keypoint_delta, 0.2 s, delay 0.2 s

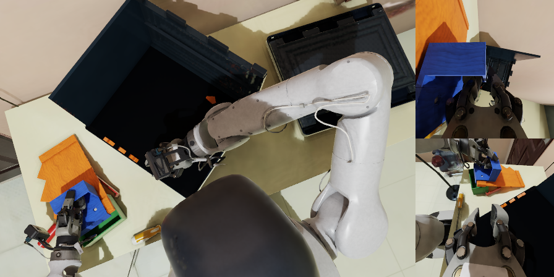R -146 964 100, -78 50 -37, -43 0 90, 25. L -379 1025 34, -6 24 97, -15 -96 23, 8. Camera 1166, 0 98 19, 100 0 0

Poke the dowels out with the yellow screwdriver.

R500500500502500496498500504 L500499498497484503502519495
